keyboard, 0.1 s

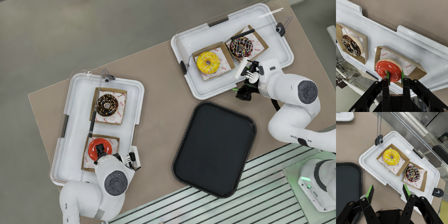R 275 1183 384, -38 84 39, 45 -20 87, 88. L -254 1251 92, -31 91 29, 28 38 -88, 36. Camera 1299, 0 98 21, 100 0 0

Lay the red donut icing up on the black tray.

R> d3 f1 w3 i1 q2 l1 L> d8 r12 x35
